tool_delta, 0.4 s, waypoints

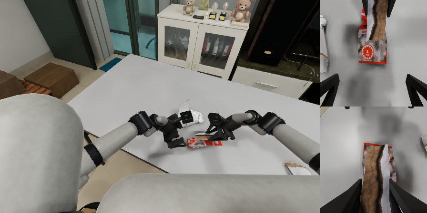R 214 600 376, -66 75 -7, -10 1 100, 34. L 94 586 371, 66 75 7, 11 -1 -99, 89. Base. Camera 667, 0 73 68, 100 0 0

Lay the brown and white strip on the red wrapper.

R490512515500500500489 L496501506500500500500 B500500500
